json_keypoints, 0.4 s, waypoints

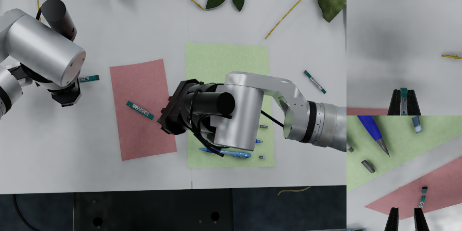R 281 53 50, 16 28 -95, -87 49 0, 22. L 331 266 43, 2 -10 -100, 98 18 0, 9. Camera 142 201 860, 14 -19 -97, -1 -98 19
{"right": {"points": [261.5, 19.4, 163.7, 299.1, 43.1, 50.3, 262.8, 63.5, 50.2]}, "left": {"points": [329.4, 277.4, 162.9, 345.3, 268.2, 43.4, 317.2, 263.0, 43.5]}}

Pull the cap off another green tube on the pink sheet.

{"right": {"points": [261.7, 19.3, 163.7, 299.6, 42.8, 50.3, 262.6, 63.6, 50.2]}, "left": {"points": [333.7, 203.5, 163.0, 339.2, 188.8, 43.6, 320.1, 194.8, 43.6]}}
